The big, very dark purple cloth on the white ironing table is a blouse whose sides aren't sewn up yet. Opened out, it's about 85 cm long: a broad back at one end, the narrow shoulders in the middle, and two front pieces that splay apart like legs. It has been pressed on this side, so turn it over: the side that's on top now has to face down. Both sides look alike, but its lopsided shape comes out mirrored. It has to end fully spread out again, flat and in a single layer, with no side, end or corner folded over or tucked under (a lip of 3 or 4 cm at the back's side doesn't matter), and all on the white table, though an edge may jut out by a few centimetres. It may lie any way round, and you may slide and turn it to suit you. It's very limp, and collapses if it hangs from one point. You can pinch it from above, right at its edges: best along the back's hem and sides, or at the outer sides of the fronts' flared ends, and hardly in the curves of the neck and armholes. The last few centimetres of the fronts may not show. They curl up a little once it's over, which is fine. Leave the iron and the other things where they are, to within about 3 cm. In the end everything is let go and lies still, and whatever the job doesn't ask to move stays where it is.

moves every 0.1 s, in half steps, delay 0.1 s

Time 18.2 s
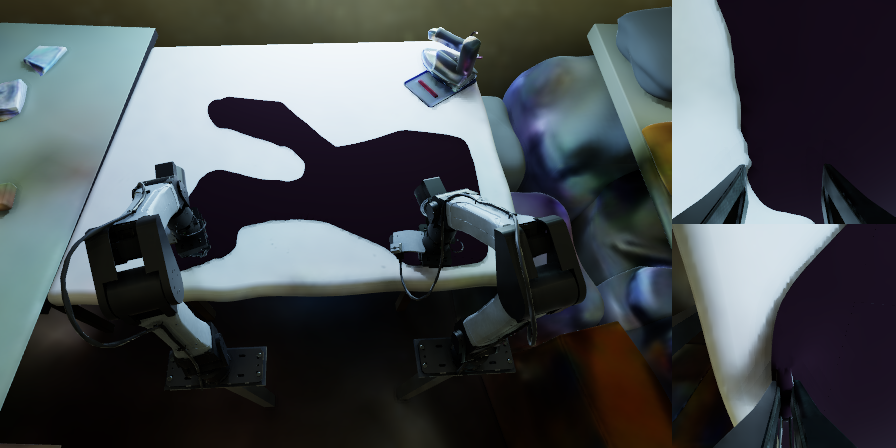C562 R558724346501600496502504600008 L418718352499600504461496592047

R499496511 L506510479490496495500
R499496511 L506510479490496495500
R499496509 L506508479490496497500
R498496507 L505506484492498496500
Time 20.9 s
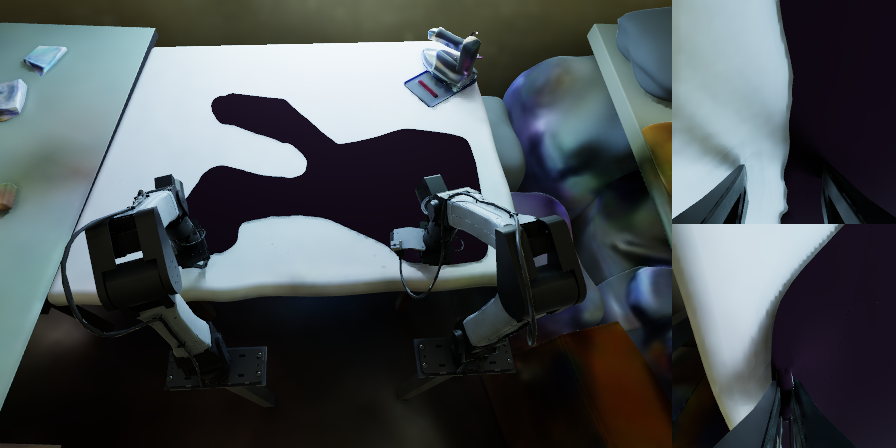C562 R558723348500600498503502600008 L417725347502600498457502590047

L500500500500500500500
L500500500
L500498500
hold
L500498500500500500460
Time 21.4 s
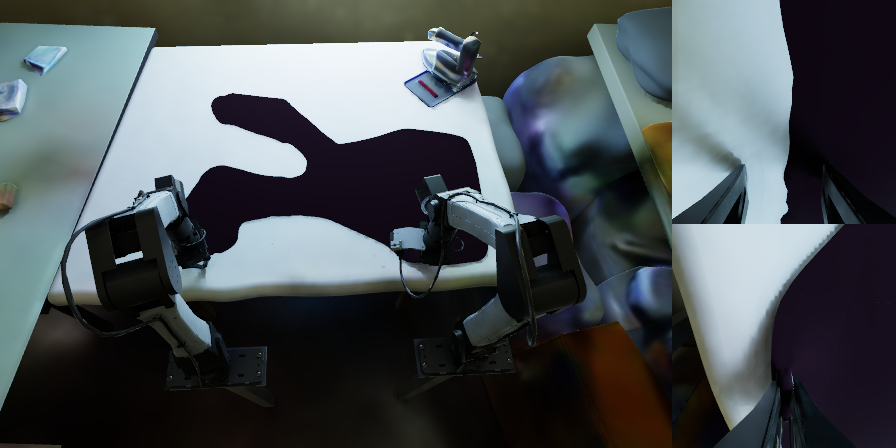C562 R558723348500600498503502600008 L417726347502600499457502590047

L500498500500500500460
L504500492497500499473
L502500493497500499492
L502500495497500499493
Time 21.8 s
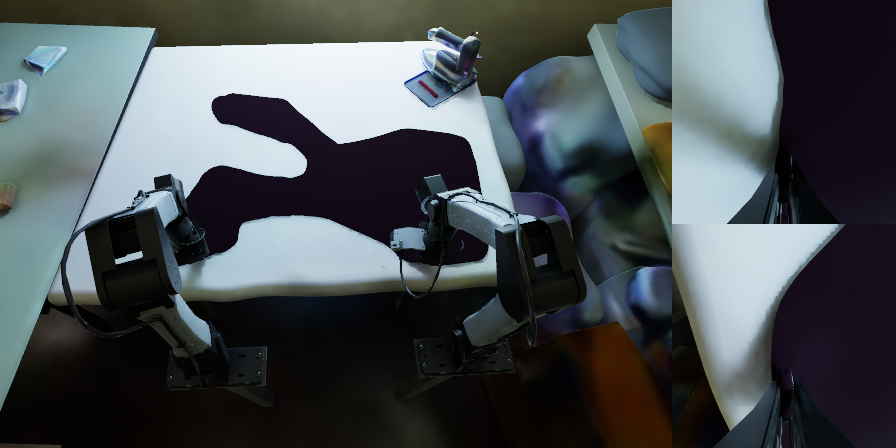C562 R558723348501600498503502600008 L417725348502600500457501590008

L502500495497500499493
hold
hold
hold
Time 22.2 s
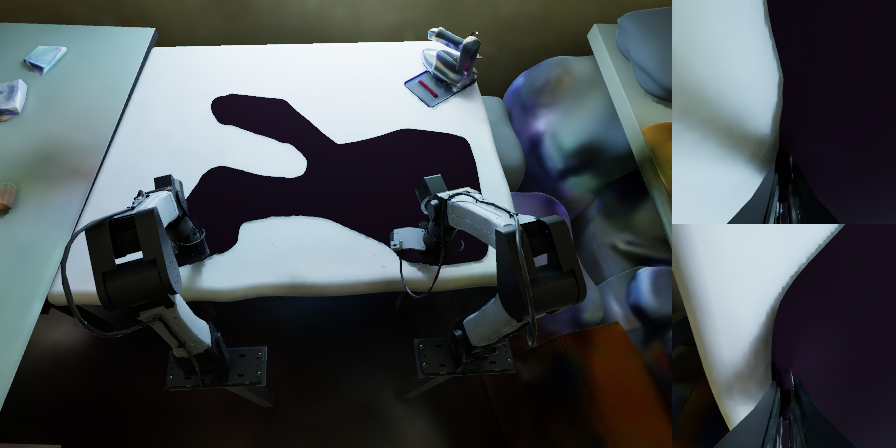C562 R558723348501600498503502600008 L417725347502600499457502590008

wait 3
R500494500503500503493 L502478499504502511493
R503486501506498504493 L504456499506502523493
R508452506515498506493 L505402502513506544493
R511420509523498507493 L510356509519512561493
R515390512532498508493 L511326513527518567493
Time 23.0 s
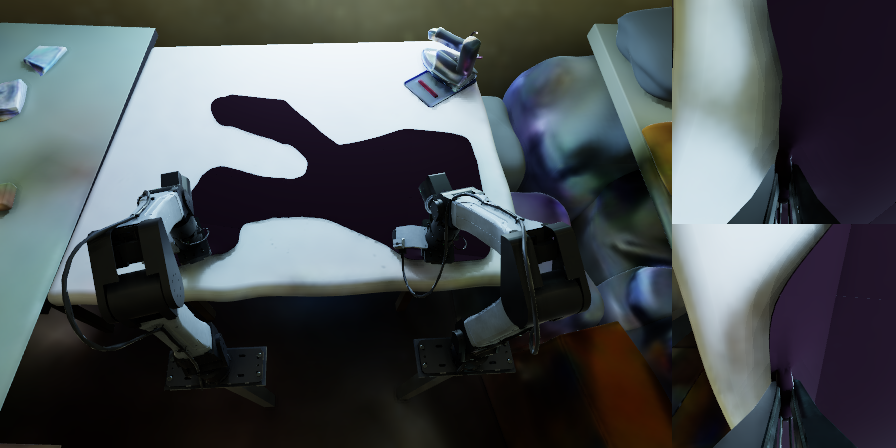C562 R559719349500600503504497600008 L419718346490600501459495591008

R516376516537494509493 L510314516533520565493
R517366518541492507493 L510306518536528562493
R517362518542492505493 L513300521537536559493
R518360517542492505493 L513298521542538553493
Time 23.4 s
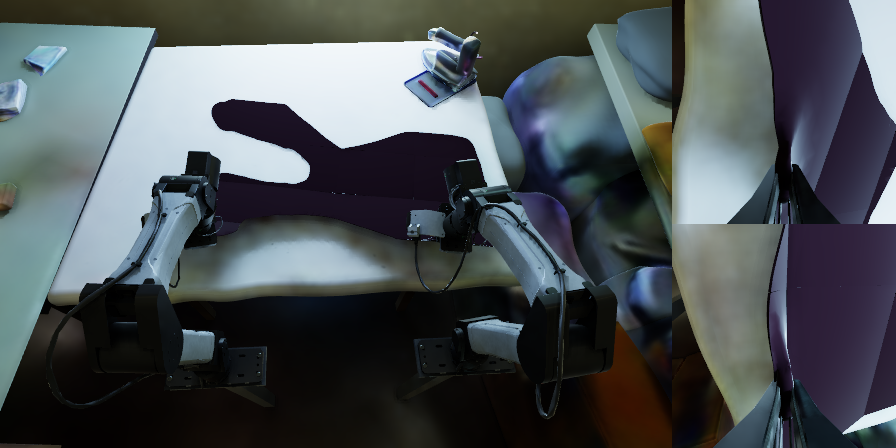C562 R563698352496596526506474596008 L423691349462590520478470593008

R519358519542492505493 L513298519543540546493
R517358518542490505493 L512298511545538539493
R512358517542490505493 L511294507548536536493
R504356505544490506493 L506292494550536534493
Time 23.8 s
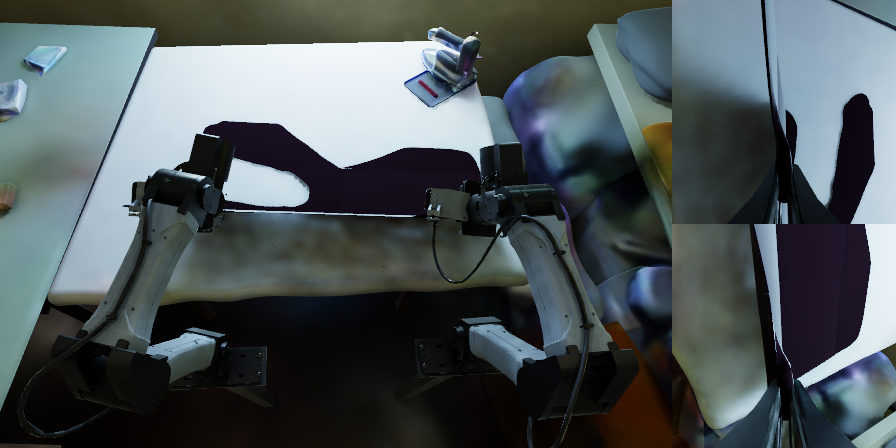C562 R567674356495587550506450587008 L427663351453575546505450587008

R497352492547490507493 L501288478553536531493
R494346496547490507493 L498284475554536528493
R492340503548490509493 L497280480556538527493
R491344535548492509493 L498282513555540525493
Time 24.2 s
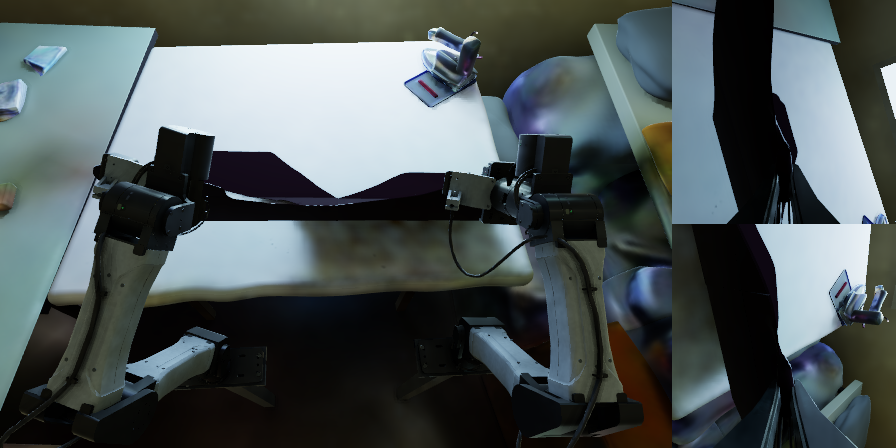C562 R569649355492571570506430571008 L429634347457557570528434570008

R490350556545496508493 L500286544555542524493
R489350567547500507493 L502292567555544517493
R494348574547504507493 L510298577553550518493
R500356536546508505493 L518318540549548515493
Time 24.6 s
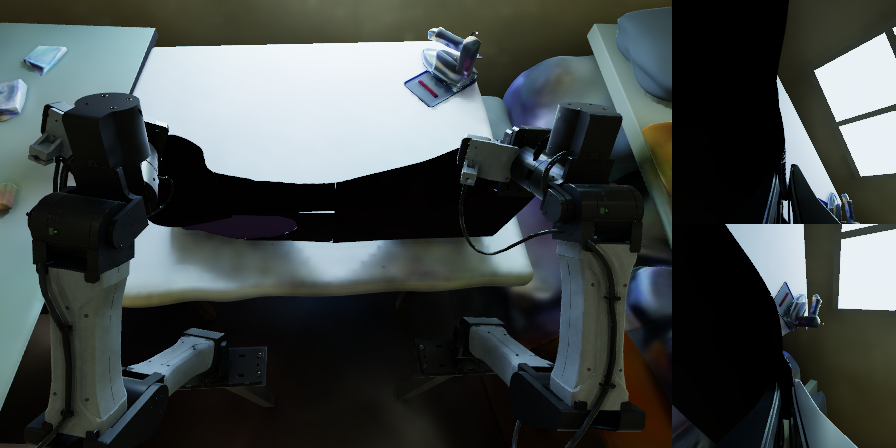C562 R567626360487554583507417555008 L427606351467537587542424549008

R505364496544508504493 L526324495549546513493
R511380446533508503493 L529344437546536512493
R512394418525508504493 L529354393544528510493
R512430418512506504493 L528394397533520510493
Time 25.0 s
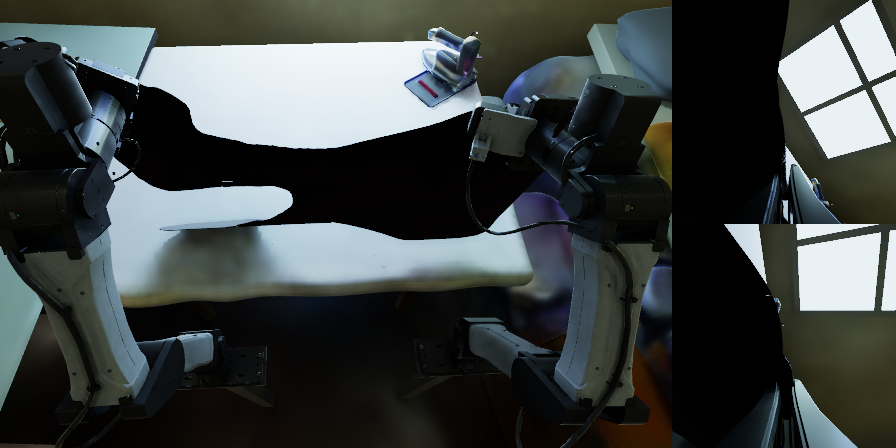C562 R567607359487539591508409540008 L427588353481524595550419531008

R511464433503506503493 L524424416524516509493
R507502466497506503493 L521462450515510507493
R503522490 L516482473511506507493
R503544509 L513500489509502508493
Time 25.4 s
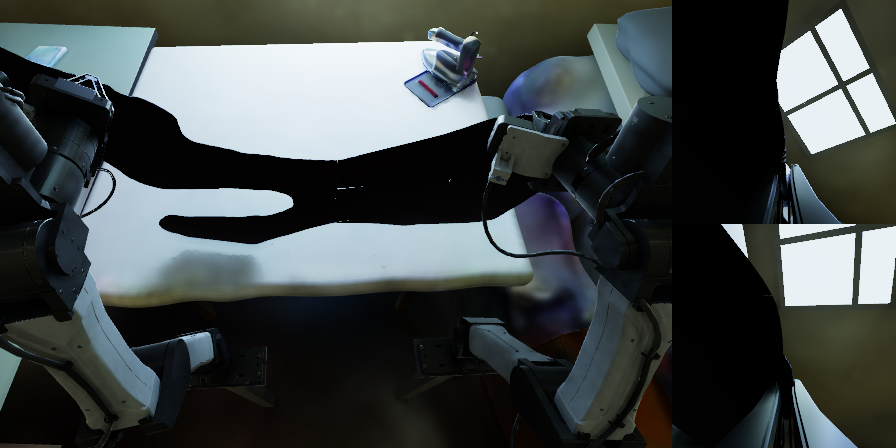C562 R568601346489535593509407536008 L429582339487520597552418524008

R502552518 L504510499509496508493
R503540522503502503493 L496504501511490509493
R503520527505502502493 L492482501520488508493
R501492527511500502493 L487452498528486507493
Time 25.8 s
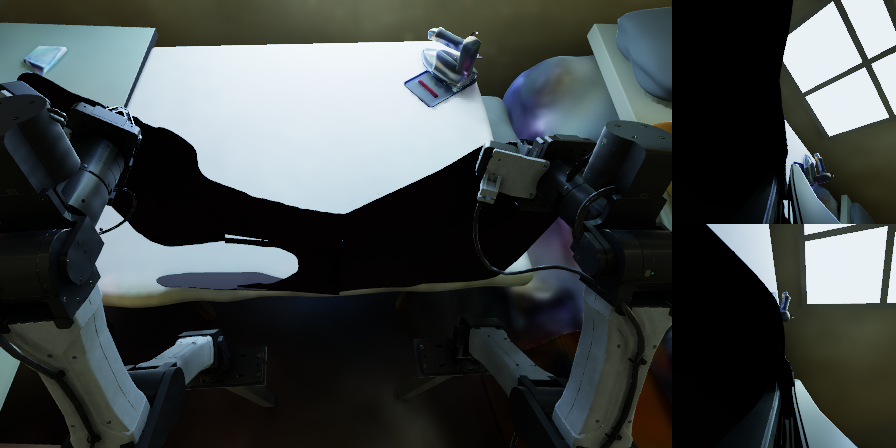C562 R568612346489543590509410544008 L432594340488530595553422532008

R500482523513500502493 L484440497530488507493
R501474521515500501493 L484434495531490504493
R500472517515500501493 L488436496529492505493
R500474517513500502493 L492438494529494505493
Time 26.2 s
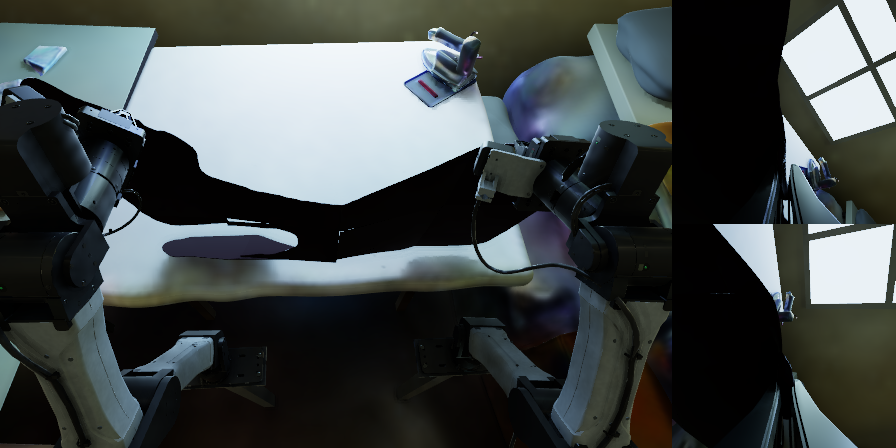C562 R568614347489544589509411545008 L431595340485530594553422533008

R500476517513500502493 L492438496528496503493
R499478515511500502493 L495442498527498504493
R500484513509500501493 L496452501522498503493
R501490508507502502493 L500460500518500502493
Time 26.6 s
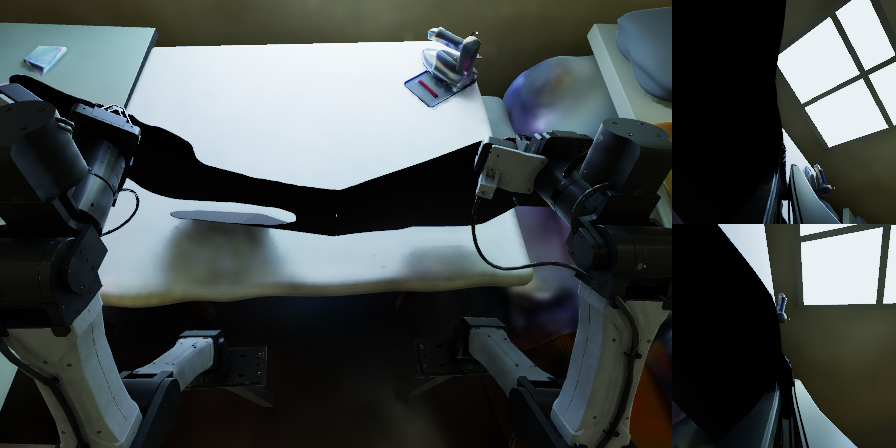C562 R568612348489540591509409541008 L430591340483525595553421530008

R501496504 L499472503513500502493
L499482503509500501493
L501490502
hold
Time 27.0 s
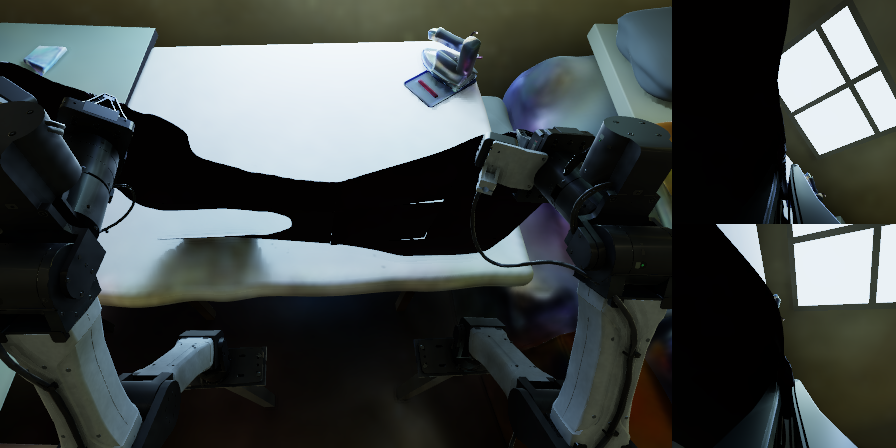C562 R568611349489537592511408538008 L430587340482518597554419525008

hold
L503506501
L503504501
L502504499
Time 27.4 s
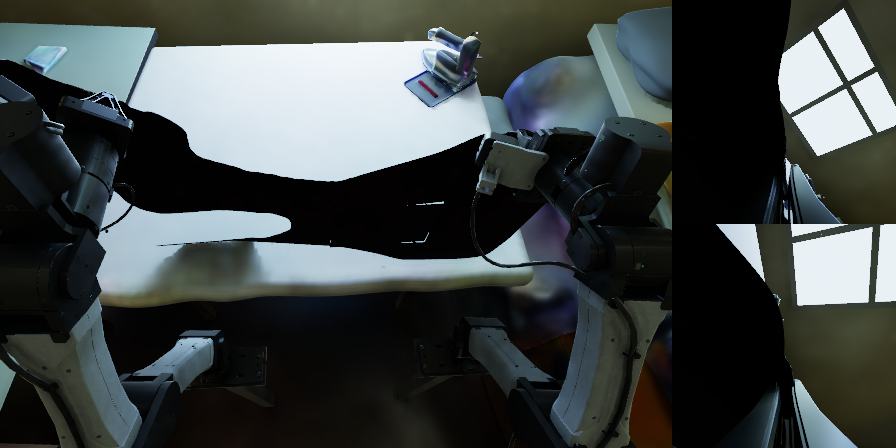C562 R568610349489537592511408538008 L430586340482517597554419524008

hold
hold
R499504511502500499493 L500504513497502499493
R498506524506500498493 L498508526497504499493
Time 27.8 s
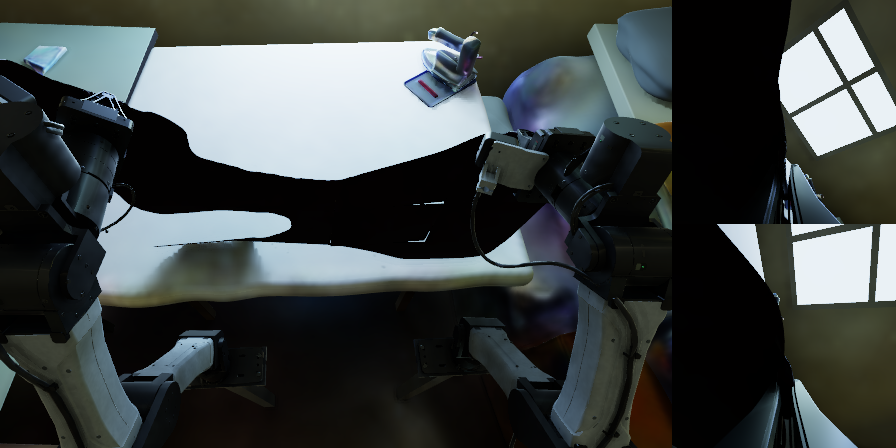C562 R568610349489537592511408538008 L430586340482517597554419524008

R496512550 L497512554
R498512573 L500516580
R499510596 L502516603498504501493
R497512613 L499514614
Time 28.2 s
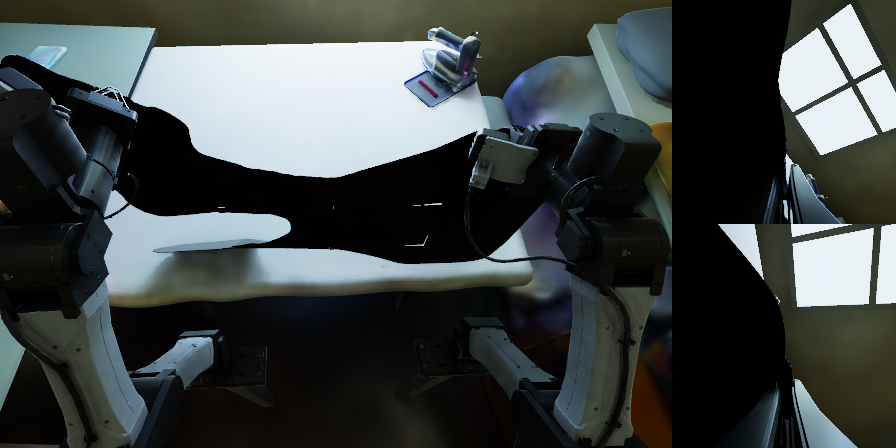C562 R568614357489536592510408538008 L429590349483521596554420527008

R495516620503502501493 L497512615500500500493
R493514616 L498510611
R495518601504500501493 L497522602500500500493
R495524590504500499493 L496530586502498499493
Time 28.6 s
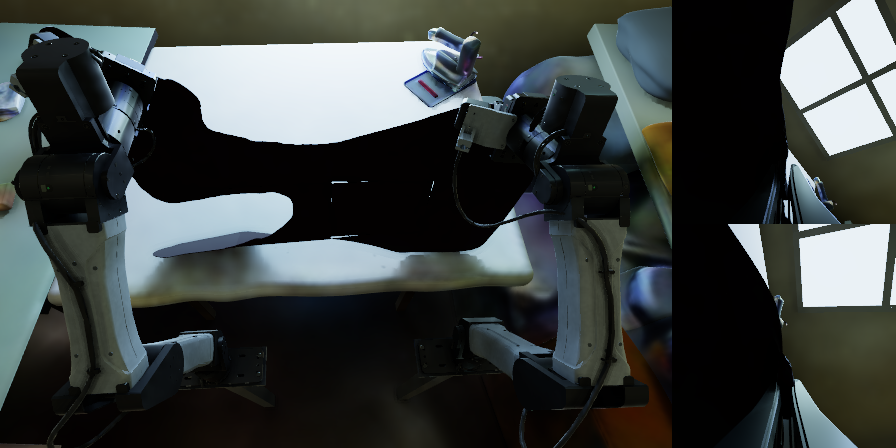C562 R567620374490540591510409541008 L428596366483525595553421530008

R496534567501500497493 L497550565497496497493
R497550552497500497493 L495568553494494496493
R497566541494500496493 L493580542490494495493
R498570537494498494493 L493584536490494495493
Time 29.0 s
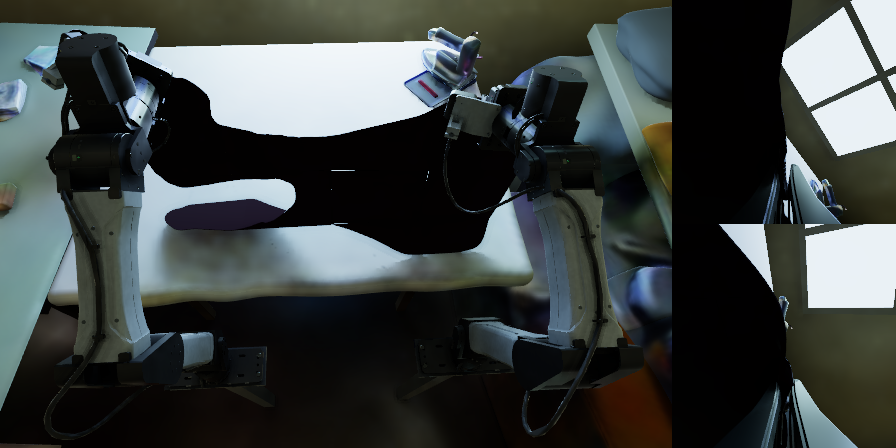C562 R566629384491544589509411545008 L427609378483532593552423536008

R495558554494498496493 L495566546494494496493
R493546572496498495493 L491552560499494496493
R491536603499498496493 L490536594503496497493
R489530622499498496493 L488540625
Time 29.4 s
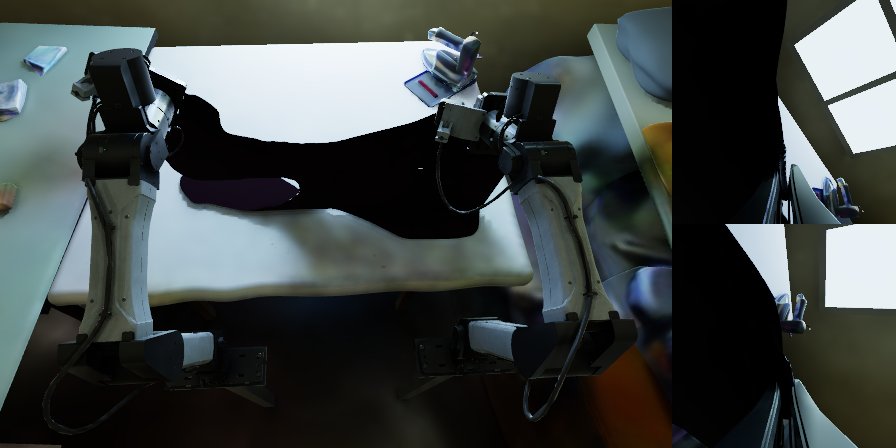C562 R566639391491549587508414550008 L426619384483537591551424540008

R489532641496498495493 L488554650501498496493
R490536649496498495493 L489556658502500493493
R489550652496498495493 L490558662504504494493
R487560653496498495493 L491568664504506494493
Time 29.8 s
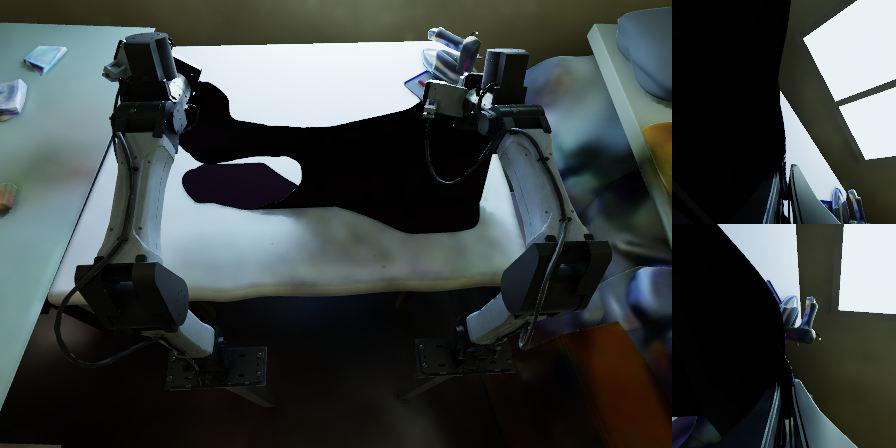C562 R565649413492556583506417556008 L425633408483541589549425544008

R487576648497498497493 L492580661504508494493
R488588644497500497493 L495590658505508496493
R490602632497500497493 L496600649503510497493
R492608623497500497493 L496602641503510497493
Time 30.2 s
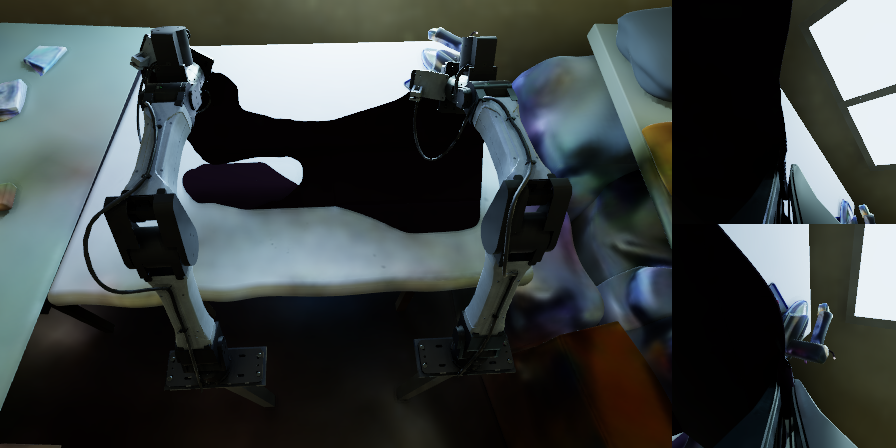C562 R563667438494561579505421561008 L423653436487544589549425544008

R492616611497500499493 L497608628503512497493
R492622600497500499493 L498614617505512496493
R492626581498500501493 L500618597503512497493
R491628566498502501493 L501624582503512497493
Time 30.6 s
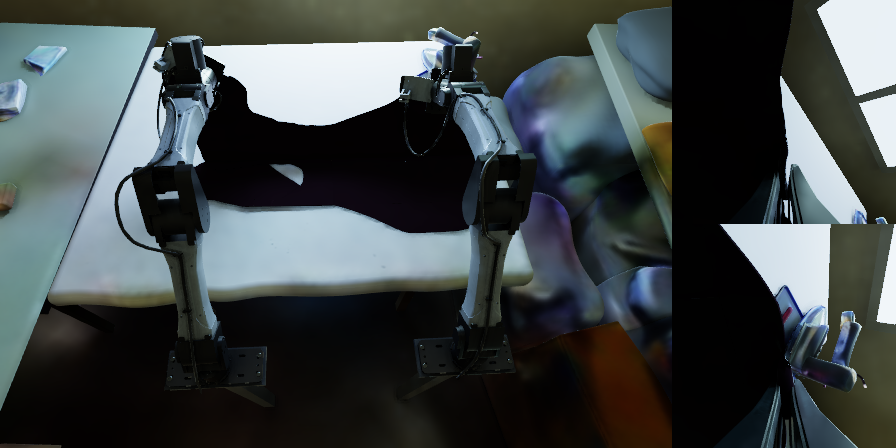C562 R562685453495564577505423564008 L422670454492544589549424542008

R493620549 L502626563499512496493
R493610541500502500493 L502616550499512496493
R494586532 L502588537501510497493
R495568527 L503564528504510499493
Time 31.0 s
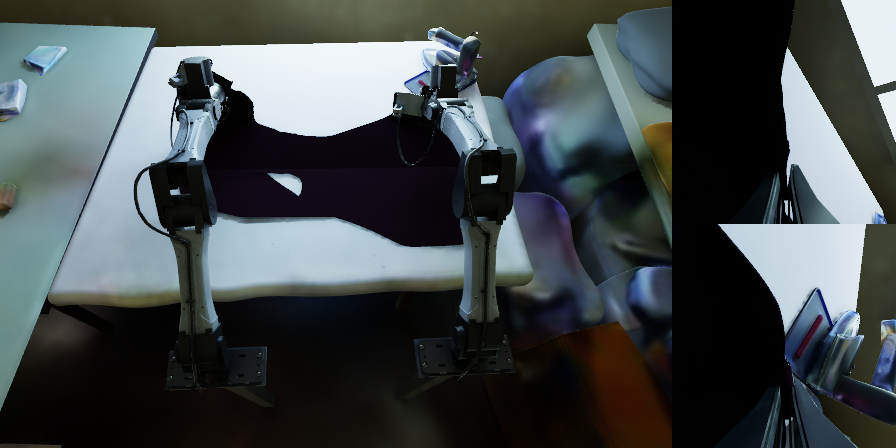C562 R562705459497566575504425566008 L421692463497546589550424542008

R496540520 L505532520504506499493
R496522514 L505512513504506499493
R497514510 L504502511
R496516508 L505502509
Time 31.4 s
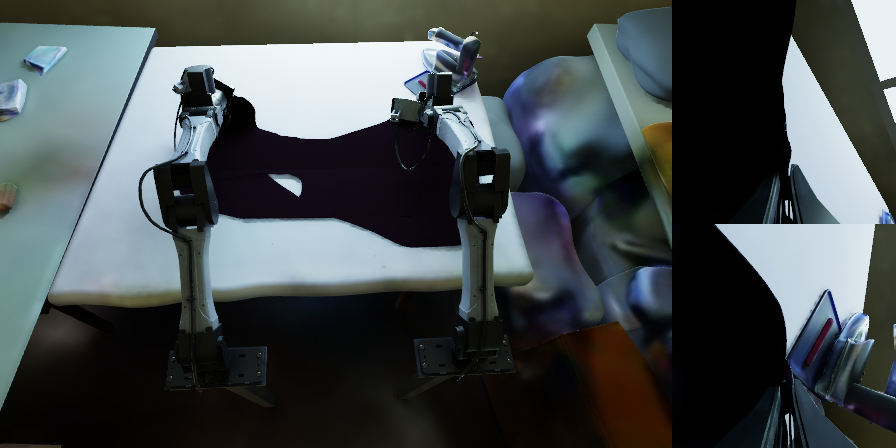C562 R562710461498565576504424565008 L421697464499546589550423540008

R498518505 L503506508
R497520503 L504512505
R497520503 L504514505
R496516501 L503512503
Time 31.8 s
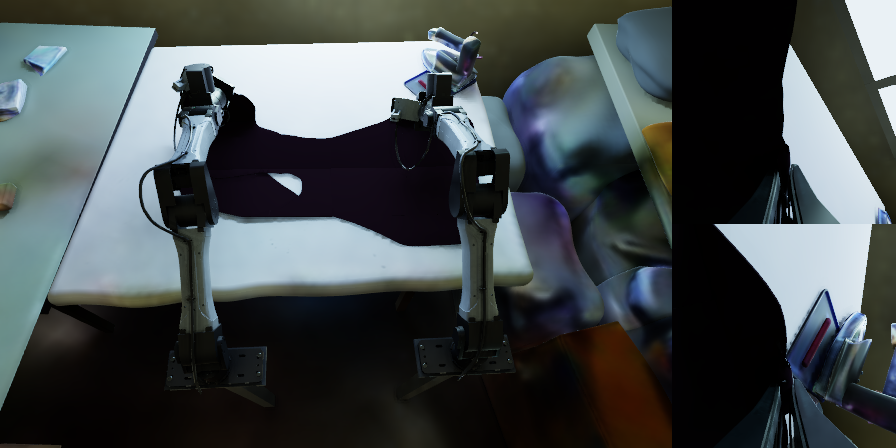C562 R562711461498564576505424564008 L421697465500545589550423539008

R496506501 L503508501
R497496503
R497492503
R496494501
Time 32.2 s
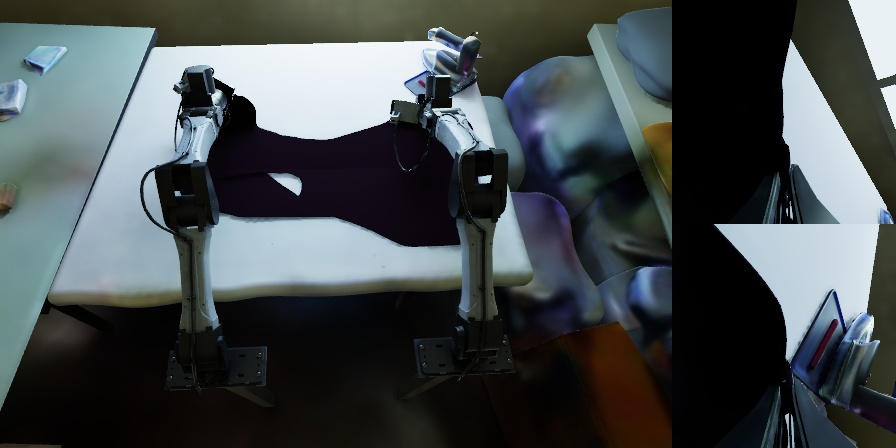C562 R562712462498564577505424564008 L421698466500545589550423539008

R497502497
R497502497
R497504497
R497502497
R497502497
R497502499
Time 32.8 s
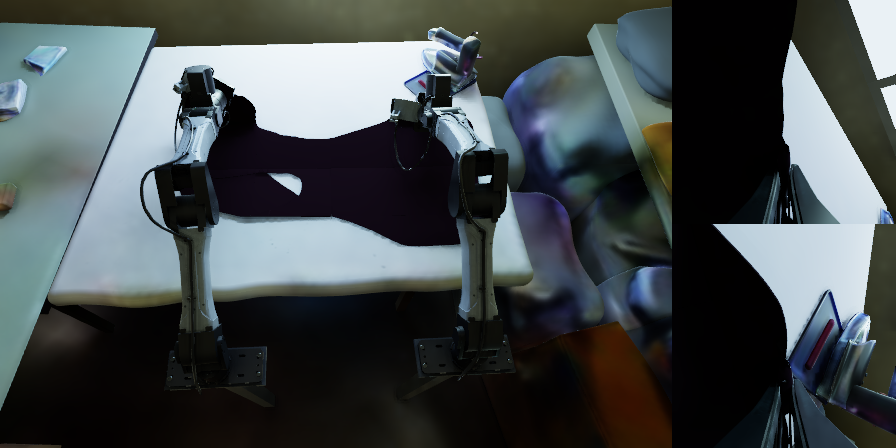C562 R562711462498564577505424564008 L421698466500545589550423539008

R497502499
R499502498
hold
hold
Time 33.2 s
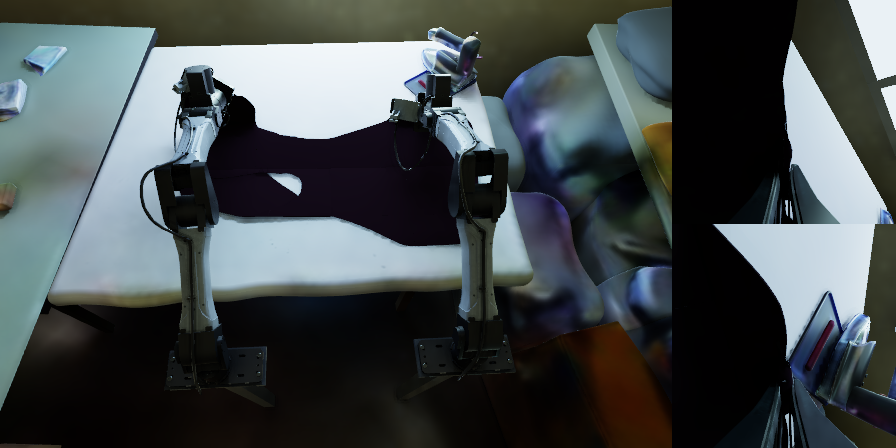C562 R562711462497564577505424564008 L421698466500545589550423539008

hold
R504488494 L500484494501498502493
R509474489 L500470487
R510436473 L500432468503494503493
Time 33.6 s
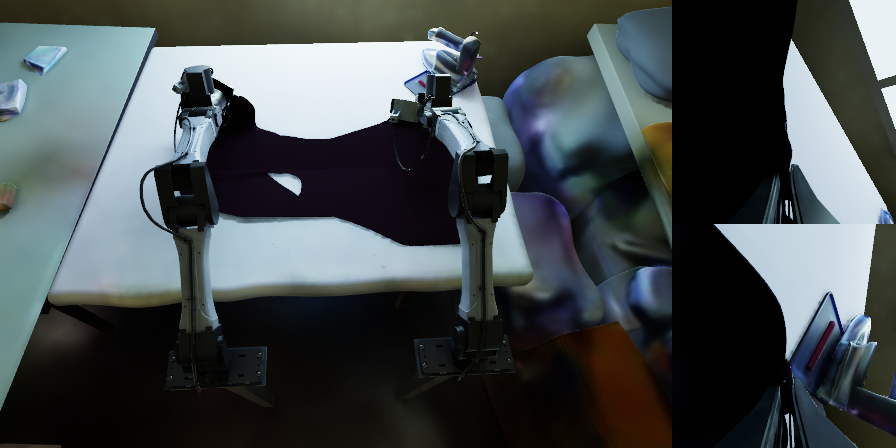C562 R562712462497565576505424565008 L421698465500545589550423539008

R510398461503498501493 L498390450503492503493
R511356446507498502493 L501340434510490505493
R511320441515498501493 L502308427515488507493
R513316434517498500493 L504316414515488506493
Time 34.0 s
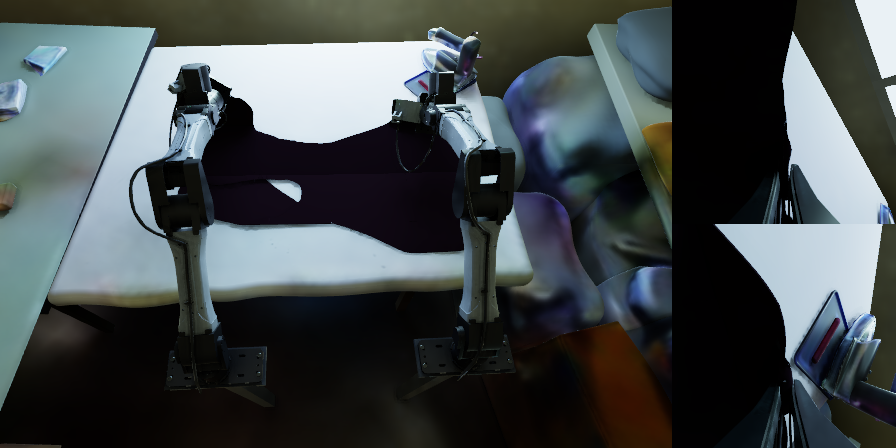C562 R562705455495567574505426568008 L421690458498548588550424542008

R516336425515498499493 L504342408510486505493
R518364416510498499493 L506372401506486504493
R517382408506498498493 L507390396501486502493
R517388403507498496493 L508396389501488502493
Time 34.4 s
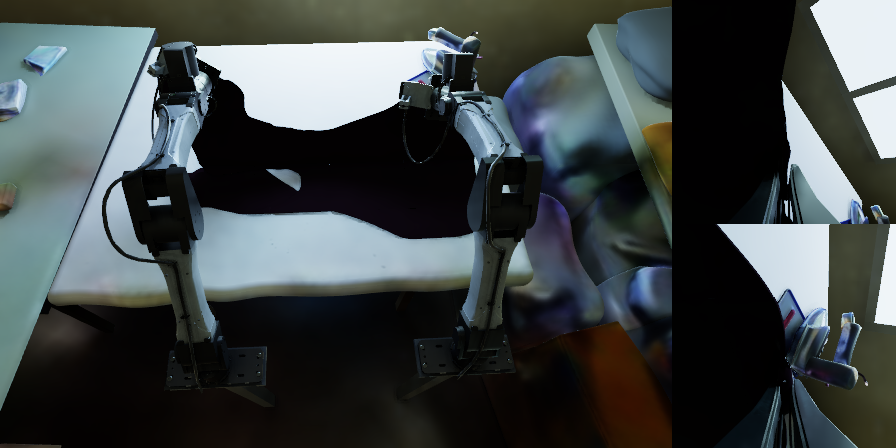C562 R561681445493562578506422562008 L421665444493543590551424540008

R519384401509498495493 L507392385503488501493
R517384395509498497493 L508392381504488501493
R518386392511498496493 L509394378506488500493
R519394388511500496493 L508402377504488501493
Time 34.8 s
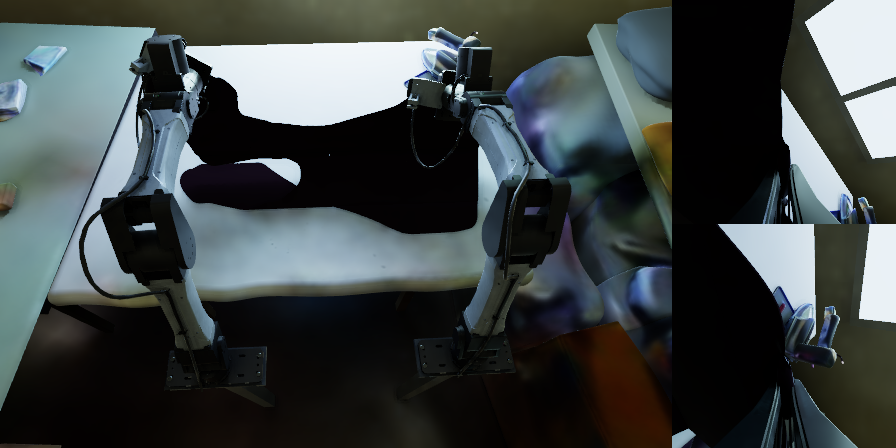C562 R562665430492559580506420560008 L422648428489541590550424541008

R518402386511500496493 L510412374504490501493
R518410386511500496493 L510418374503490501493
R517416384512500498493 L509422372503490501493
R519426383512500498493 L509424372503492501493
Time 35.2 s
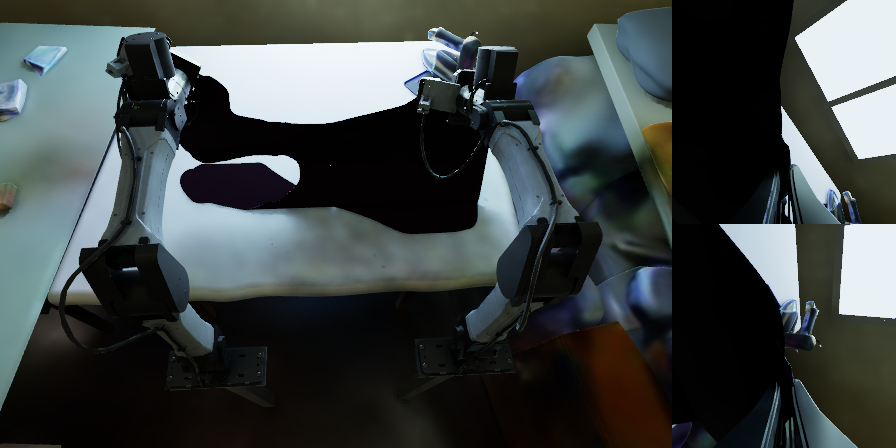C562 R563649414491554584506416554009 L424632409486537592550423539008

R519432382513500500493 L511428372503492501493
R519436382513500500493 L511430372503494503493
R519440382511500501493 L509430372505494502493
R517438384511500502493 L505426373506494504493
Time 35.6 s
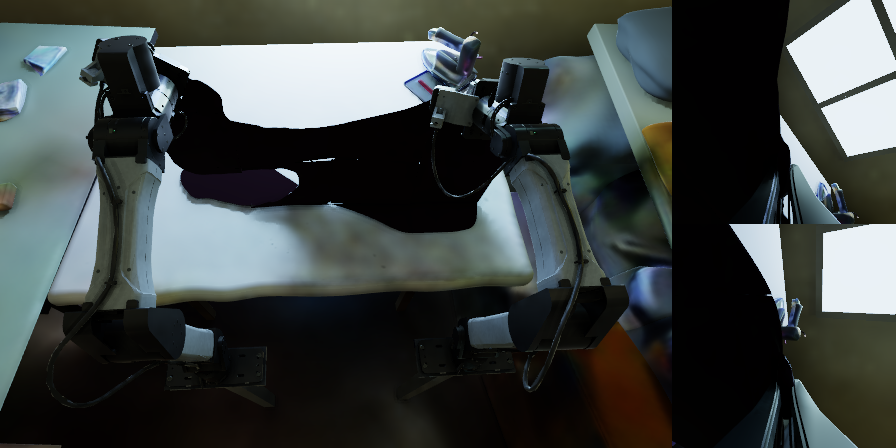C562 R565637396490547588507412548009 L426618390485533593551422536008

R519436383511502502493 L504418376508494504493
R517434384511502502493 L504408376511494507493
R515434385511504502493 L506406375513496506493
R516428387510504503493 L504410376513498506493
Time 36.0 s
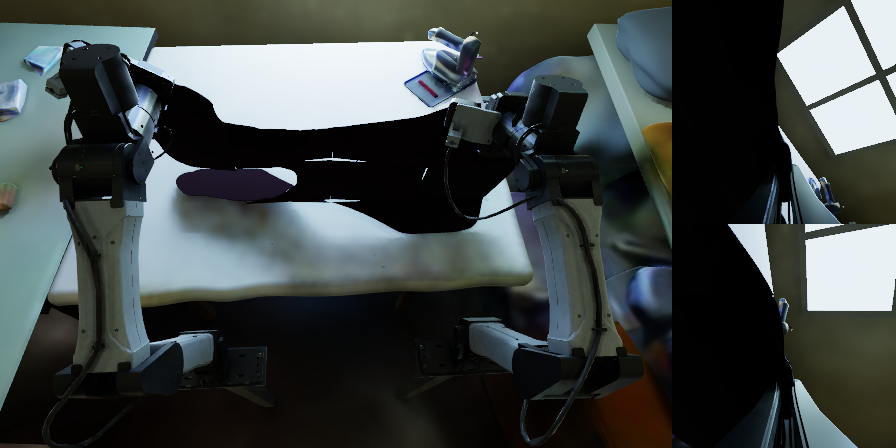C562 R566625377488540591508409541009 L428602370484527595552421531008

R516416387510504503493 L503410379515500506493
R518410386507506502493 L501414381514502504493
R517414384504506501493 L502418383514502504493
R516430399 L502432402510504503493
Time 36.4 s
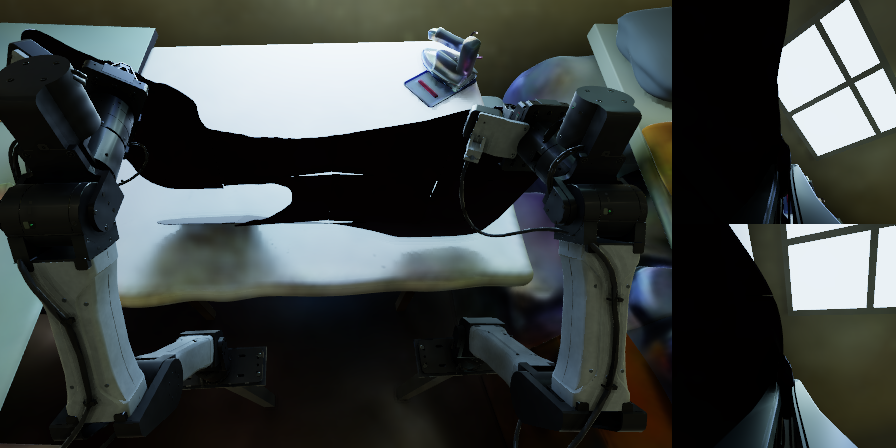C562 R567611363487534593510407535009 L429587353485517597554419523008

R514444413496504499493 L504444420507506502493
R511468439493504498493 L503468453
R509488459490504497493 L506490479496506501493
R509512482488504496493 L504514505489506499493
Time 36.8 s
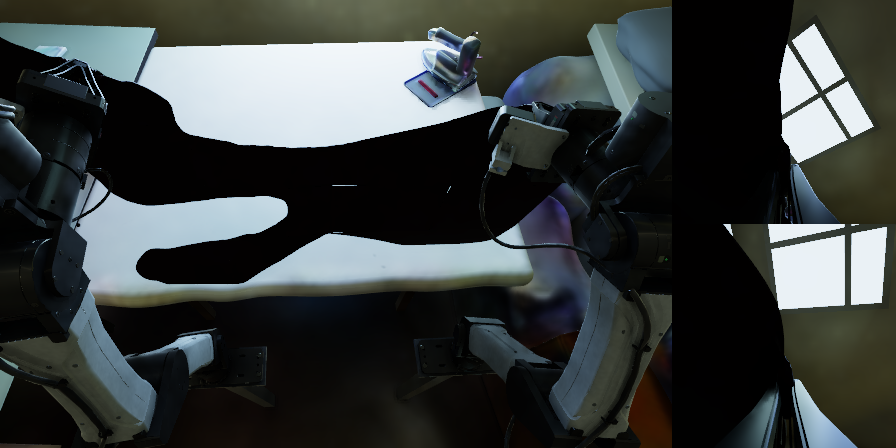C562 R568598349487529595512406531009 L430573337486505599555418513008

R510516492490504497493 L501522510489504499493
R510508492496504495493 L500512506494502500493
R509500490502504495493
R509494490504504494493 L497498497
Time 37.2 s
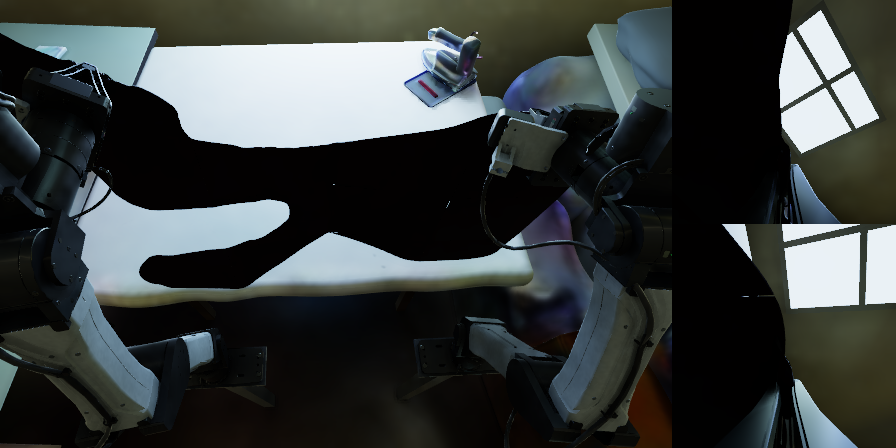C562 R568600349487536593512408537009 L431576339489511599555418515008

R509492490505504496493 L495498498
R510492492505504496493 L495498498
R507494496503504497493
R503496497
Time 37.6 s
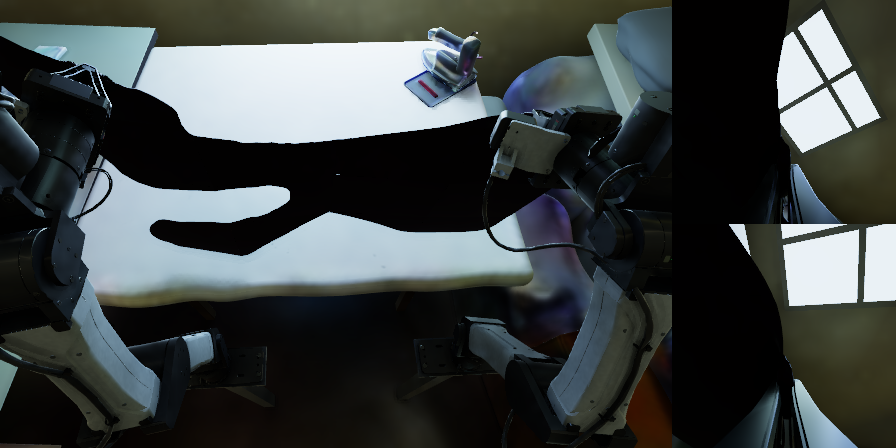C562 R569600348489535593511407536009 L430576339488511599555418516008

hold
L500496500
L500494500
L498494501
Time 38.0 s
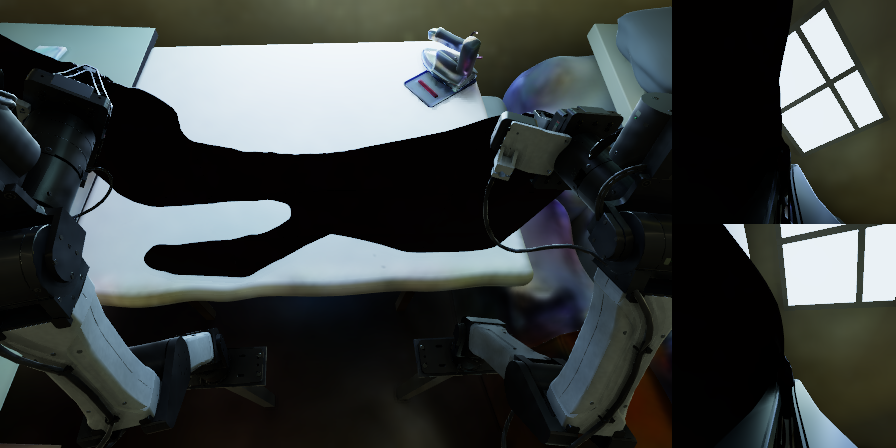C562 R569600348489534593511407536009 L430576339488512599555418517008

L498494501
L501492497
L501494497
L501496497
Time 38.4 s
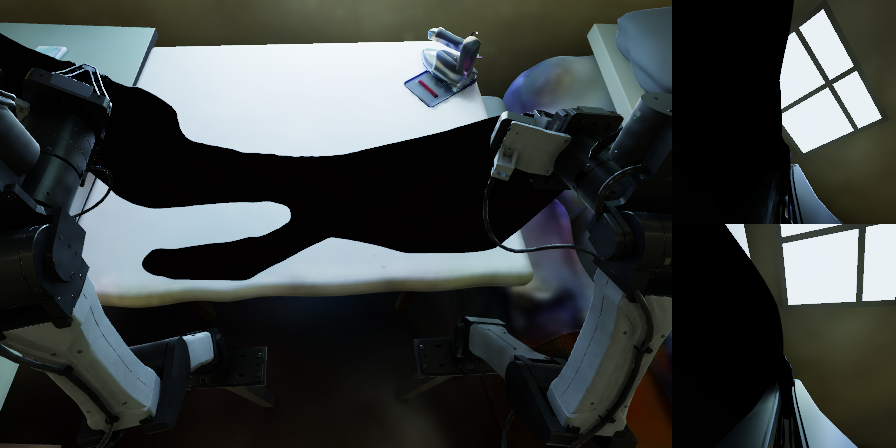C562 R569600348489534593511407536008 L430576339488512599555418516008

L499496496
hold
hold
hold
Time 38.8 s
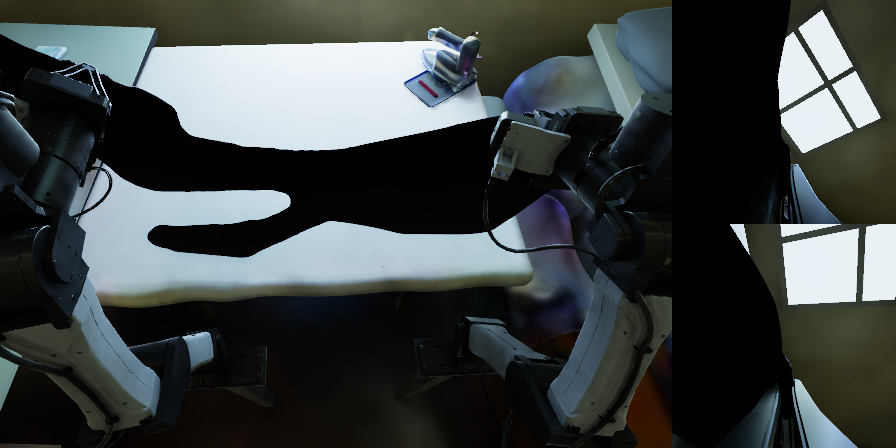C562 R569600348489534593511407536008 L430576339488511599555418516008

hold
hold
hold
hold
